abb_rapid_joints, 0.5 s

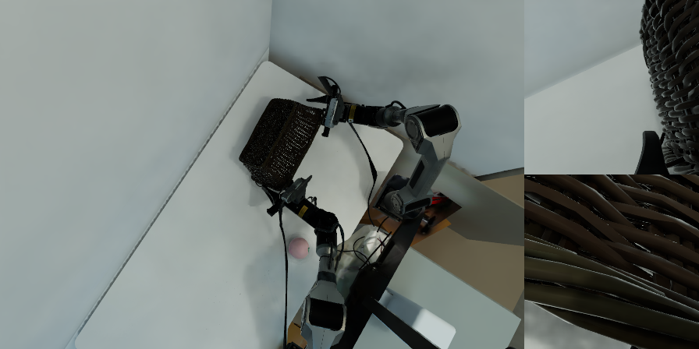R joints -39 119 -41 -63 -64 -2, 406 -410 95, 91 28 -31, 37 -88 29, 43. L joints -69 141 -94 -85 -59 73, 377 -130 98, 94 -10 -31, -21 -92 -33, 42. Camera 344 -33 1070, 7 -11 -99, -84 -55 0
T_ROB_R: MoveAbsJ [-39.4,118.6,-41.0,-63.0,-63.8,-1.8], vmax, fine, tool0;
T_ROB_R: g_MoveTo 43.2;
T_ROB_L: MoveAbsJ [-68.6,141.0,-94.5,-84.6,-58.7,72.6], vmax, fine, tool0;
T_ROB_L: g_MoveTo 42.4;

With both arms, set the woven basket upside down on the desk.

T_ROB_R: MoveAbsJ [-45.7,111.0,-32.3,-69.5,-66.0,-10.9], vmax, fine, tool0;
T_ROB_R: g_MoveTo 33.1;
T_ROB_L: MoveAbsJ [-74.3,138.1,-92.1,-89.0,-63.1,79.7], vmax, fine, tool0;
T_ROB_L: g_MoveTo 32.8;
